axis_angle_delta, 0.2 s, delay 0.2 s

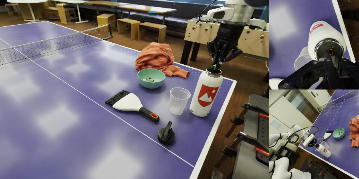R 383 -45 251, 0 1 -100, -91 41 1, 11. Camera 328 588 506, 48 -65 -58, -79 -61 2

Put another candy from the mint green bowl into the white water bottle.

position: -0.1 0.0 0.1; rotation: -0.93 -0.32 0.21 0.7; gripper: 3.8
